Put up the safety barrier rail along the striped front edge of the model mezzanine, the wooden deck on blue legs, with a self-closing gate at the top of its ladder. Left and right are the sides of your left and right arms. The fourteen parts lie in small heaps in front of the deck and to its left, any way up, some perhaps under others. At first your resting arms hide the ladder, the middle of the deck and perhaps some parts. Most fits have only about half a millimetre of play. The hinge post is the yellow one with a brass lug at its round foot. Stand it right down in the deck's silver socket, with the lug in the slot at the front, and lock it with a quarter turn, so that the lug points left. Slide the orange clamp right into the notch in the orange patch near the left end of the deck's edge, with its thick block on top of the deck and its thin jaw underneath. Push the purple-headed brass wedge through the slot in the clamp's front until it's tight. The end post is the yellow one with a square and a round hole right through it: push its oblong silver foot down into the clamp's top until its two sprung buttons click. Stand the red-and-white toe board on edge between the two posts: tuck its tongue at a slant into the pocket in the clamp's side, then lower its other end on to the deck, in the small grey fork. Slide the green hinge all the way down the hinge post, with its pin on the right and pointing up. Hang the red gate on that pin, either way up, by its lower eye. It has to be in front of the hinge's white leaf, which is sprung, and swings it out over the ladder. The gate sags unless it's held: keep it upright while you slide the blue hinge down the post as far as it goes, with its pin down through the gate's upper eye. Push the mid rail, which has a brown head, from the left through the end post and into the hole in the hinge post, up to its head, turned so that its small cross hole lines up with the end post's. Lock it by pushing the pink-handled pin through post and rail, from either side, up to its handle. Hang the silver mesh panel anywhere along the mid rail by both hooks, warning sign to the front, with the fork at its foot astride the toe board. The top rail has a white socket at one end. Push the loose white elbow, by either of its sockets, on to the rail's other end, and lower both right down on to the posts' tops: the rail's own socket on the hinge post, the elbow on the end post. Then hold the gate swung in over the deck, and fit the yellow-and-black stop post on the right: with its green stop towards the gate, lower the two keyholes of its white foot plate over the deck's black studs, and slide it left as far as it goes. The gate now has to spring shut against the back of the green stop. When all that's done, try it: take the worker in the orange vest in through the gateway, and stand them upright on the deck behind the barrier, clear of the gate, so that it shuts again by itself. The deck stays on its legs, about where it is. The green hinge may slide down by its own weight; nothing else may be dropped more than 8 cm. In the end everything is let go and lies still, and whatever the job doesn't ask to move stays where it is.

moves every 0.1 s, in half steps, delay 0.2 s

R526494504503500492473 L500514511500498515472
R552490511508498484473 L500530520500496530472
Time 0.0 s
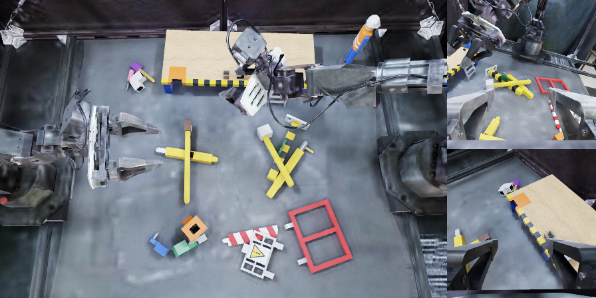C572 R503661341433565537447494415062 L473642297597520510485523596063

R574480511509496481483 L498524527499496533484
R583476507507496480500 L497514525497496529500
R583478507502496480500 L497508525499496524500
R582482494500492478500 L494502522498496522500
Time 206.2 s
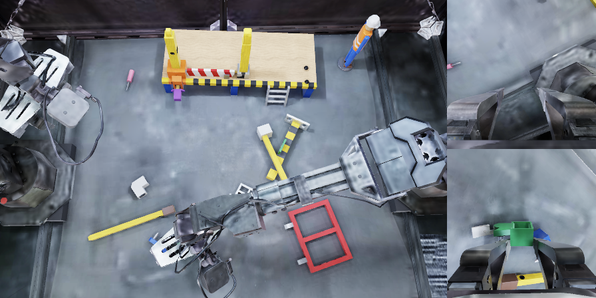C572 R475691254471594484580533550028 L421647314500600500546500589041

R489416500499502507490
R494426528508504503490
R500440556517506499490
R502448577524508501490
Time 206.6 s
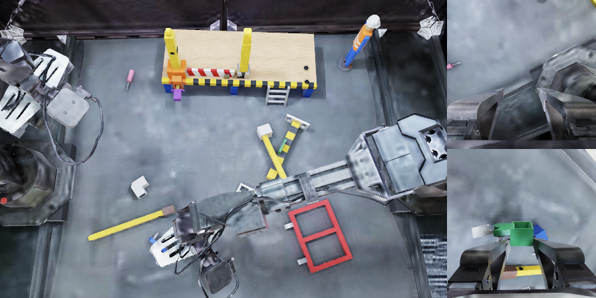C572 R477685255473595485580531551028 L421647314500600500546500589041

R498452590527510502490
R498454594527512502490
R503458596527512502490
R507454595527512502490
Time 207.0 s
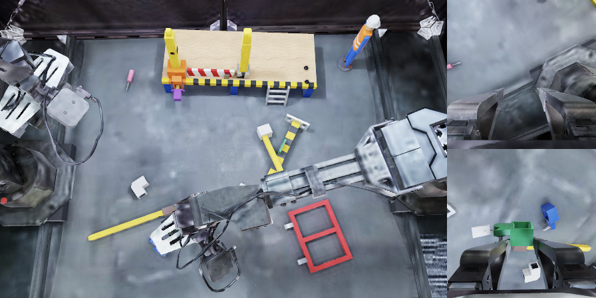C572 R478679266475597500582522553028 L421647314500600500546500589041

R509454594527512502490
R505466565518508501490
R507466564518510501490
R510460572522510502490
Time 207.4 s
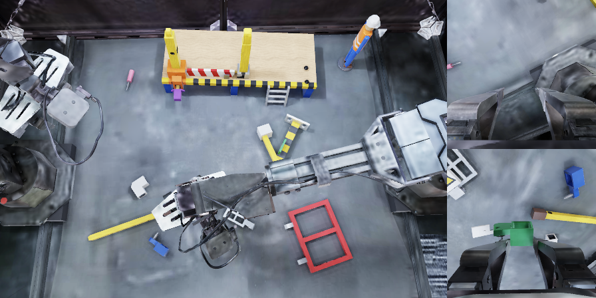C572 R479674280475595516585513551028 L421647314500600500546500589041

R515456587526512500490
R509464568518510501490
R511462567518512501490
R515458572520512502490
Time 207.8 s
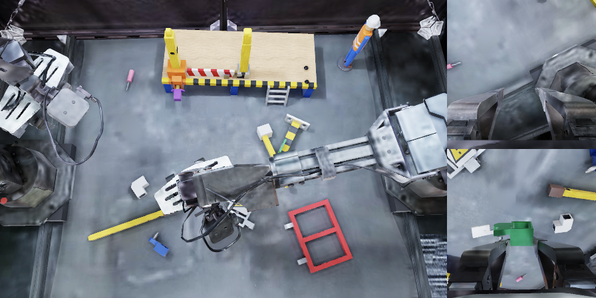C572 R481670290477593529587506549028 L421647314500600500546500589041

R519450583525514503490
R511460563519510503490
R517450577525514503490
R527438595531516502490
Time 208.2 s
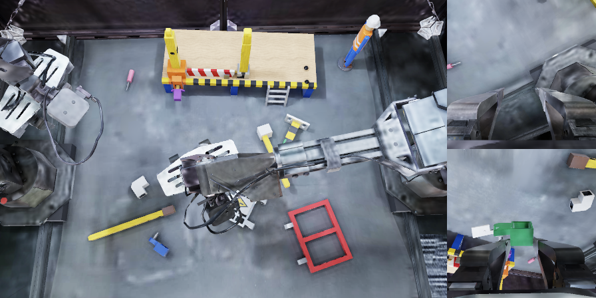C572 R483665301479589541590501544028 L421647314500600500546500589041

R534420614538520504490
R538412618541522505490
R541410615543524504490
R545410607543524504490
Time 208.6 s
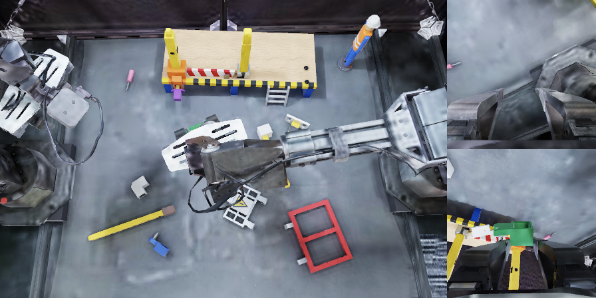C572 R488656315482579558593494536028 L421647314500600500546500589041

R546408600541524505490
R548408595541524505490
R550412590542524506490
R551418585542524506490
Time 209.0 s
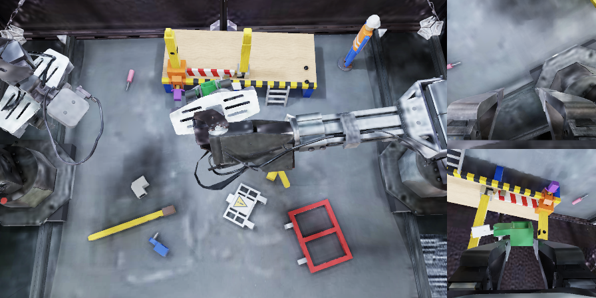C572 R494642331489563577597489522028 L421647314500600500546500589041

R550430579542522506490
R550440572544520508490
R545456568544518508490
R541468563544516508490
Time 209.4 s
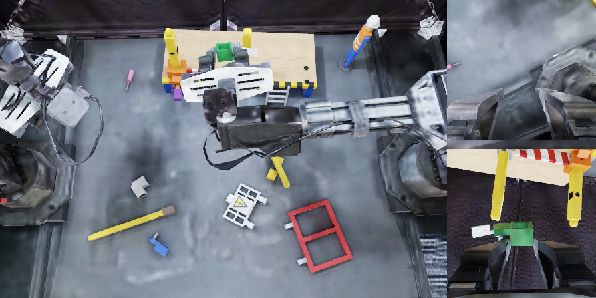C572 R502630344498543590599490507028 L421647314500600500546500589041

R538480556547510509490
R533484549544506508490
R524488536532504504490
R516494528528500504490
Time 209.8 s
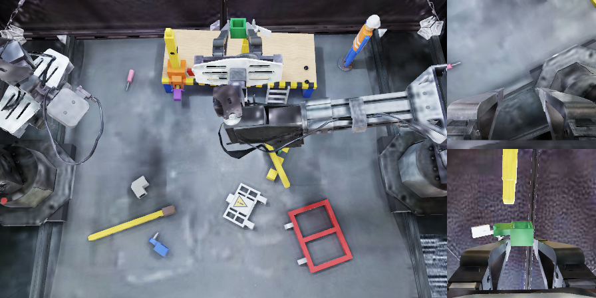C572 R508627353503519598600495498028 L421647314500600500546500589041

R514498524526498504490
R514504522523498503490
R508508518515500500490
R504510514508502499490
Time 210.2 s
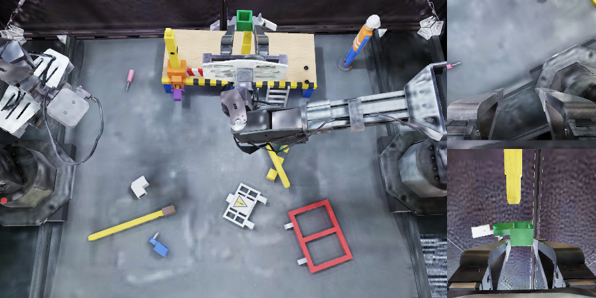C572 R511627357502504600600499498028 L421647314500600500546500589041

R502514510
R501520508
R501520508
R501514508
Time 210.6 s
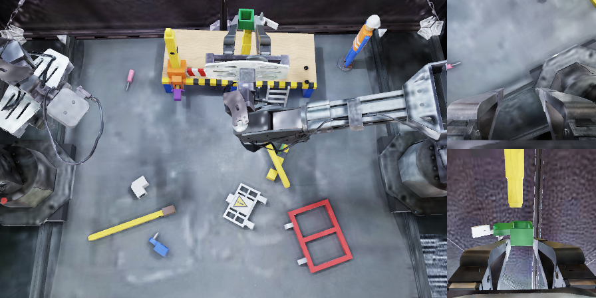C572 R512628358502501600600501498028 L421647314500600500546500589041

R501508508
R501506508
R501506508
R500504506
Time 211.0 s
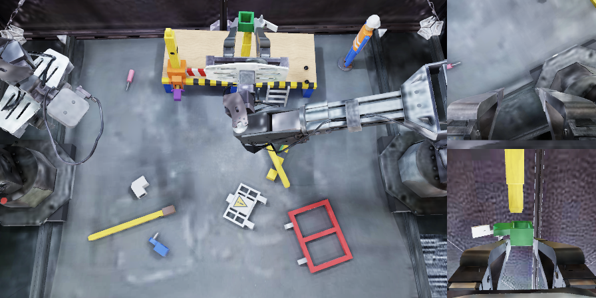C572 R512630358502501600600501498028 L421647314500600500546500589041

R500502506
hold
hold
hold
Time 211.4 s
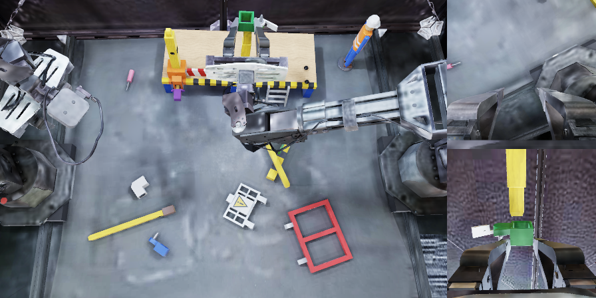C572 R512631359503500600600499497028 L421647314500600500546500589041

hold
R501504497
R506508498
R506510498
R506514498499502498490
R507516497
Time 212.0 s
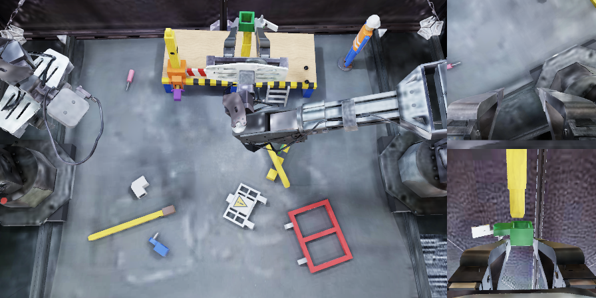C572 R513631359503500600600500497028 L421647314500600500546500589041

R506514498
R503510497
R501506497
R501504497
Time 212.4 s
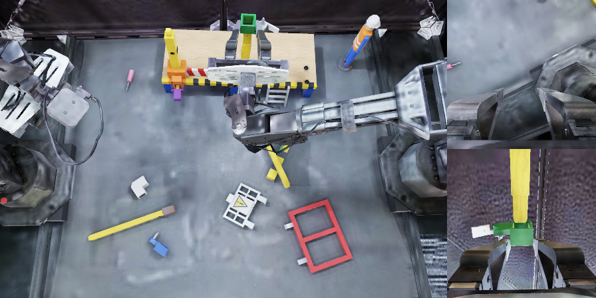C572 R513633359504499600600500496028 L421647314500600500546500589041

R501504497
R501504497
hold
hold
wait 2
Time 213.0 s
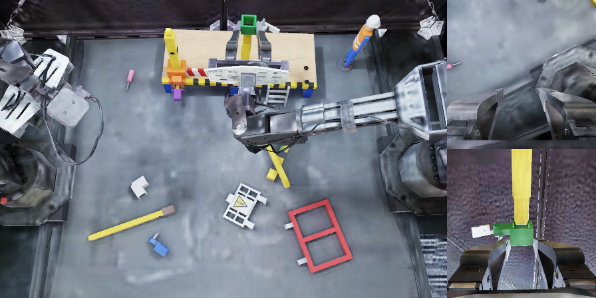C572 R514634359504500600600499496028 L421647314500600500546500589041

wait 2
R499500498
R499500498
R499502498
R499504498
R499504498
R499506498
R499506498
R499508498
R497510499
R497514499
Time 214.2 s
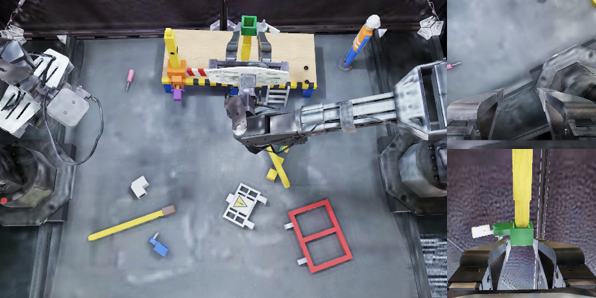C572 R514634359504500600600499496028 L421647314500600500546500589041

R499518498
R499516498
R499516498
R499516498
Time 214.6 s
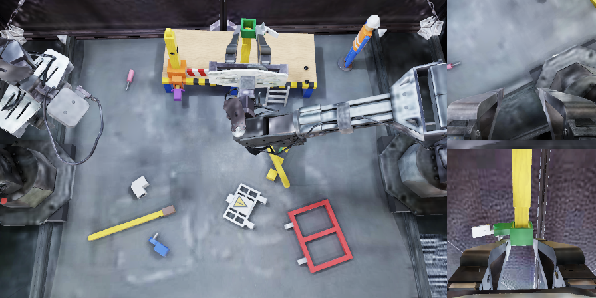C572 R514636359504500600600500496028 L421647314500600500546500589041

R499516498
R499516498
R499518498
R499516498
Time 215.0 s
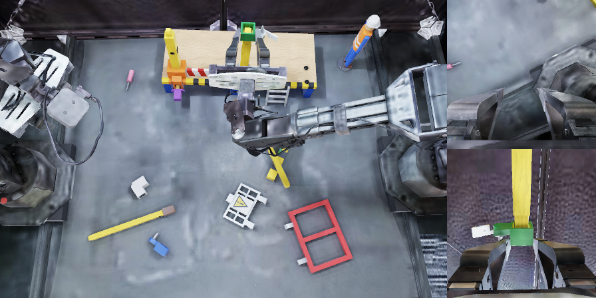C572 R514639359504500600600500496028 L421647314500600500546500589041

R499516498
R499516498
R499516498
R499514498
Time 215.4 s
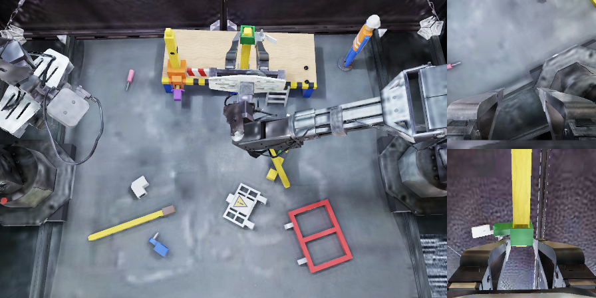C572 R514642359504500600600500496028 L421647314500600500546500589041

R499516498
R501516497
R501516497
R499518498
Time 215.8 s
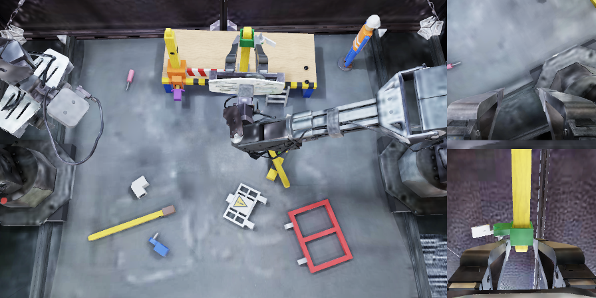C572 R513644359504500600600500496028 L421647314500600500546500589041

R499516498
R499516498
R501518497
R501518497
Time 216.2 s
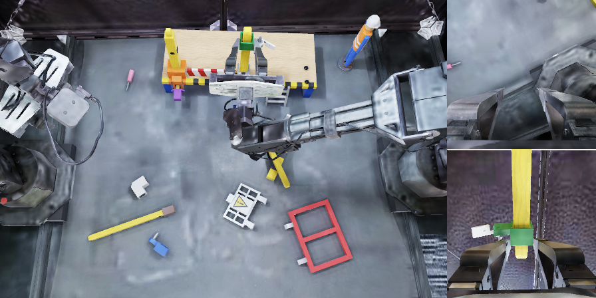C572 R514647359504500600600500496028 L421647314500600500546500589041

R501522497
R500522500
R500520500
R500520500
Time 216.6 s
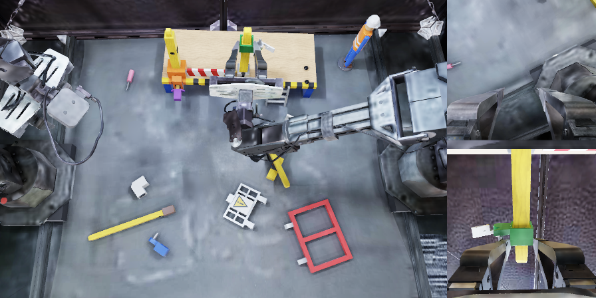C572 R513649358504499600600500496028 L421647314500600500546500589041

R502520499
R502520499
R502520499
R500520500
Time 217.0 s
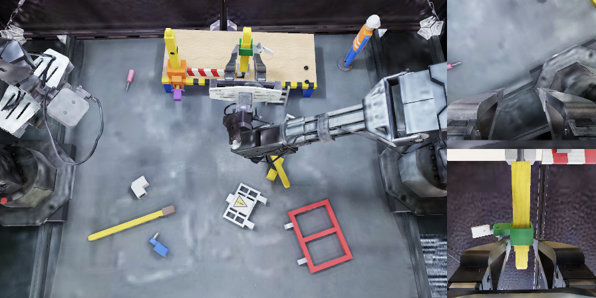C572 R513652358504499600600500496028 L421647314500600500546500589041

R500518500
R502518499
R502520499
R500518500
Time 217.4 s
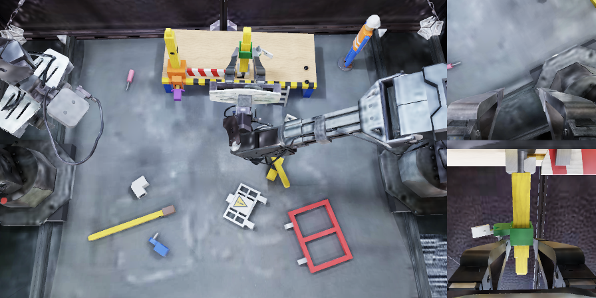C572 R513654358504499600600500496028 L421647314500600500546500589041

R500518500
R502520499
R502518499
R502518499
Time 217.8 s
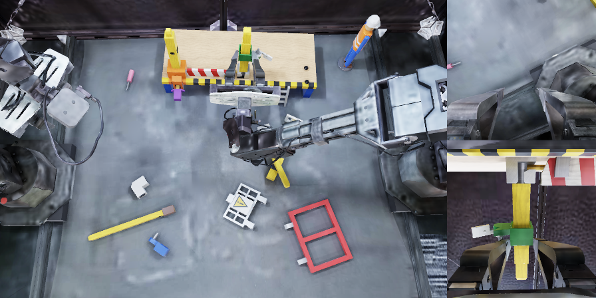C572 R513657358504499600600500496028 L421647314500600500546500589041

R501518502
R501518502
R502512499
R502506499
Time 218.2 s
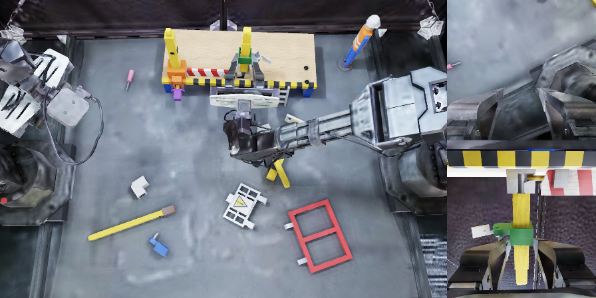C572 R513660358504499600600500496028 L421647314500600500546500589041

hold
hold
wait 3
R500502500499500498524
R501500502500500500524
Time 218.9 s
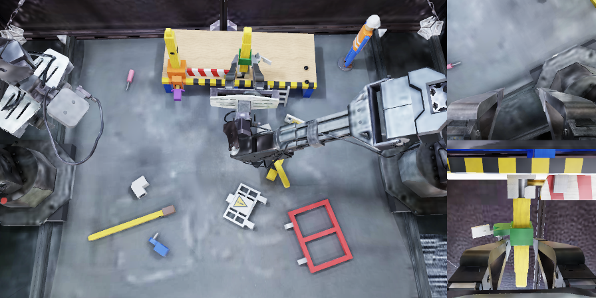C572 R514661358504500600600499496028 L421647314500600500546500589041

R501500502500500500520
R500500500500500500505
hold
hold
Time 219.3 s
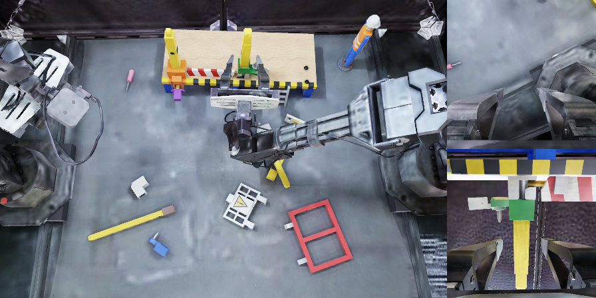C572 R514661358504500600600499496050 L421647314500600500546500589041

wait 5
R496498480
R493496462499500503500
R495494452490506506500
R499494451478512509500
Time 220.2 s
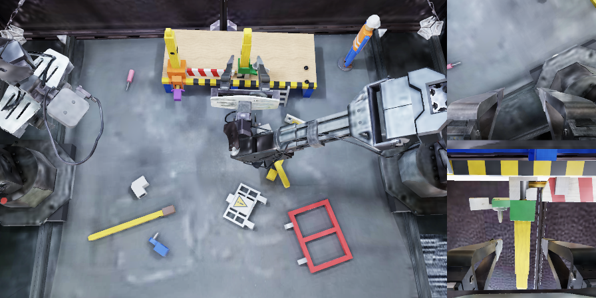C572 R514661357505500600600499495051 L421647314500600500546500589041

R505502459469516509500
R507504469463520509500
R502510469459518511500
R498516464457516511500
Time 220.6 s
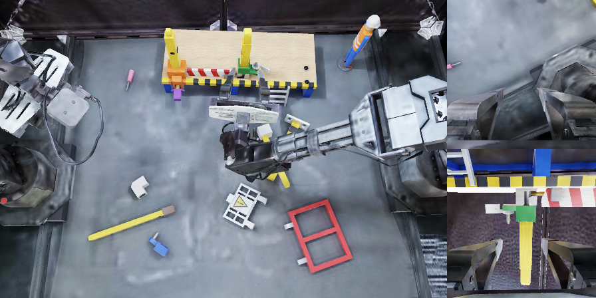C572 R515664350512514598599500488051 L421647314500600500546500589041

R491516458458514513512
R484516452457512516512
R478518446458510518507
R474518444456508518500
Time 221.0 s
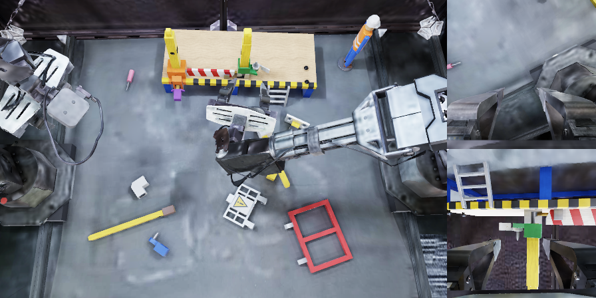C572 R516670345522538590597499477058 L421647314500600500546500589041

R469520437456508520500
R464522435456508520500
R460522430457508522500
R458526424457508522500
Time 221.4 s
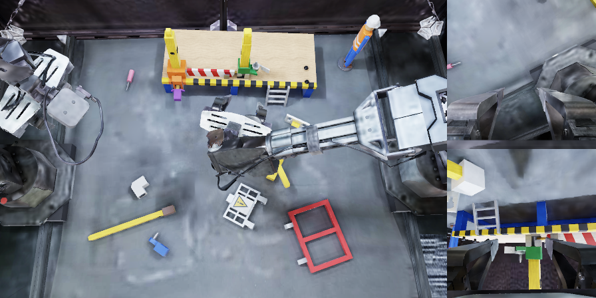C572 R513677336524561576595499470061 L421647314500600500546500589041

R455526419456506520500
R455526417458506520500
R465516443471502514500
R463512442471502514500
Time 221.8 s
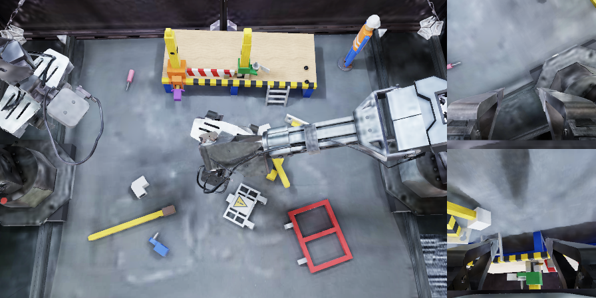C572 R508682324520580557593502464061 L421647314500600500546500589041

R458512431468504516500
R463506442473502513500
R461502438471502514500
R455502428466502518500
